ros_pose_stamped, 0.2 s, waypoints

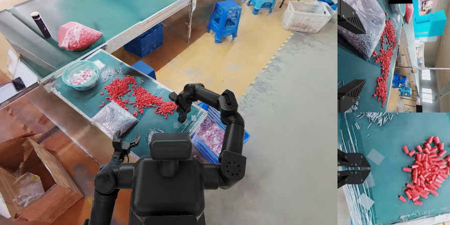R 483 -106 47, 1 0 -100, 60 -80 0, 5. L 375 243 113, 95 -11 -28, -12 -99 -2, 108. Camera -198 11 1196, 55 -2 -84, -1 -100 1
right_pose: {position: {x: 0.4829, y: -0.1061, z: 0.0474}, orientation: {x: -0.948, y: -0.317, z: -0.003, w: 0.000}}
right_gripper: {position: 0.0054}
left_pose: {position: {x: 0.3748, y: 0.2434, z: 0.1133}, orientation: {x: 0.798, y: -0.054, z: 0.599, w: 0.029}}
left_gripper: {position: 0.1078}

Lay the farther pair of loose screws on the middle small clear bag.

right_pose: {position: {x: 0.4945, y: -0.1290, z: 0.0336}, orientation: {x: -0.966, y: -0.260, z: 0.000, w: 0.002}}
right_gripper: {position: 0.0007}
